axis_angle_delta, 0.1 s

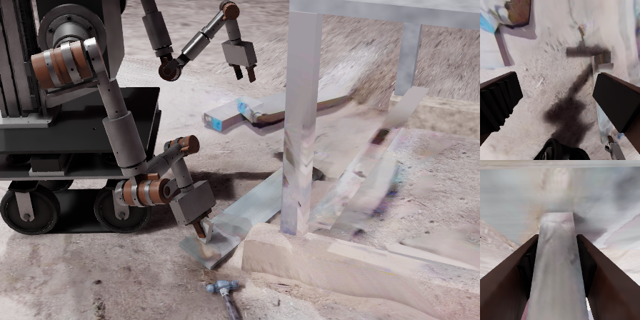R 306 -231 72, 34 -27 -90, 62 79 0, 28. L 459 435 327, 25 -2 -97, 59 -79 17, 72. Camera 375 -1776 1210, 2 87 -49, 100 -3 0

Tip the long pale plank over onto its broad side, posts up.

right position: -0.3 0.2 -0.4; rotation: -0.36 -0.02 0.93 0.6; gripper: 2.5
left position: 0.1 -0.1 0.2
